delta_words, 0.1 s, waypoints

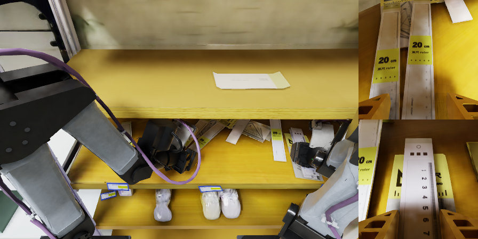R 383 503 433, 14 59 79, 98 1 -19, 34. L 19 493 429, 53 55 65, 77 1 -64, 49. Camera 526, -1 65 76, 100 1 0

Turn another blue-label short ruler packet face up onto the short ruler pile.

R right 0 tipaway 0 open 13 L right 4 away 4 tipright 1 close 1
